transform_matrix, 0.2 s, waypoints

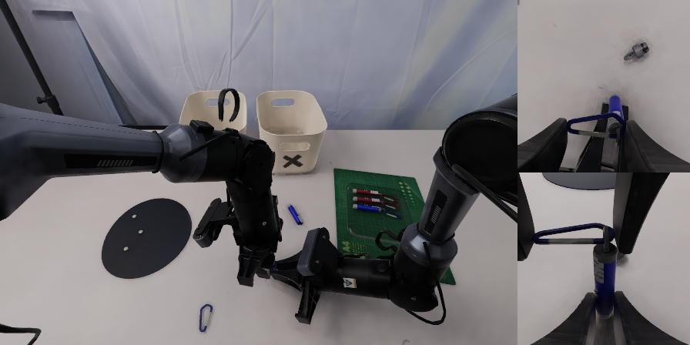R 221 -41 23, 31 81 -49, 93 -37 -1, 12. L 215 -14 79, -8 -16 -98, 96 -28 -3, 44. Camera -9 1 493, 74 -1 -68, -1 -100 0
right matrix: 0.189 0.930 0.315 0.221 0.452 -0.367 0.813 -0.041 0.872 -0.012 -0.489 0.023; gripper: 0.012
left matrix: 0.267 0.960 -0.083 0.215 0.947 -0.278 -0.164 -0.014 -0.181 -0.035 -0.983 0.079; gripper: 0.044

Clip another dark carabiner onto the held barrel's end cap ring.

right matrix: 0.192 0.934 0.303 0.218 0.472 -0.358 0.805 -0.042 0.860 -0.012 -0.510 0.019; gripper: 0.000
left matrix: 0.262 0.962 -0.079 0.215 0.947 -0.272 -0.172 -0.013 -0.187 -0.030 -0.982 0.075; gripper: 0.000
